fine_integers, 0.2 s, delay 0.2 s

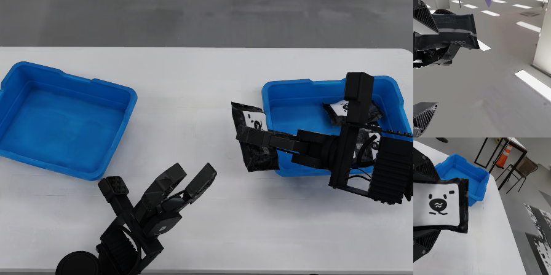R 473 -85 212, 45 73 -51, 31 -67 -68, 66. L 401 2 228, 52 -59 62, -38 48 79, 96. Camera 129 -21 845, 46 2 -89, 5 -100 0
47338,-8489,21157,-21909,-1223,-7105,6607,40051,248,22789,8599,3381,6382,9634

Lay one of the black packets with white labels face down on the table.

44559,-4615,24538,-20118,-1145,-6845,2546,40007,-1057,22975,7952,3350,6056,9582
